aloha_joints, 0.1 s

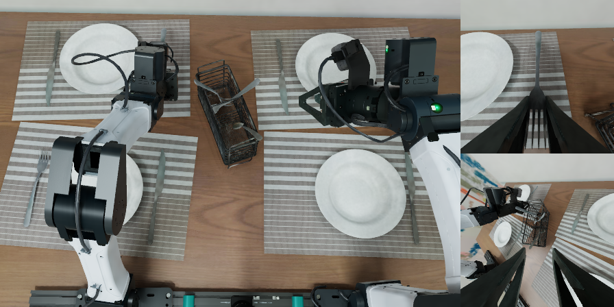R joints 7 86 85 -52 -35 -1, 360 -113 281, 43 61 -67, 44 -78 -44, 39. L joints -8 117 72 -1 -6 -5, 522 207 69, 70 3 -71, 1 -100 -3, 24. Camera 28 50 907, 34 -2 -94, 1 -100 2
[-0.139, 2.035, 1.261, -0.024, -0.111, -0.079, 0.26, 0.123, 1.498, 1.477, -0.914, -0.610, -0.016, 0.43]

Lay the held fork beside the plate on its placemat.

[-0.115, 2.124, 1.307, 0.014, -0.110, -0.097, 0.00, 0.123, 1.498, 1.477, -0.914, -0.610, -0.016, 0.43]
